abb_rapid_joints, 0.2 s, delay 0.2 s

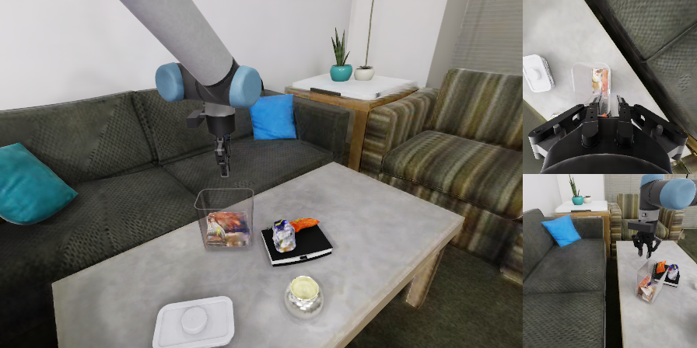R joints -173 -18 63 -133 -91 -124, 750 217 220, -3 -3 -100, 76 65 -4, 30. Camera 309 -323 569, 65 59 -47, 66 -75 -2
MoveAbsJ [-173.2,-17.7,63.3,-133.5,-91.5,-124.0], vmax, fine, tool0;
g_MoveTo 29.7;

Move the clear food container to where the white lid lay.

MoveAbsJ [-173.3,-12.8,60.8,-135.9,-91.5,-123.6], vmax, fine, tool0;
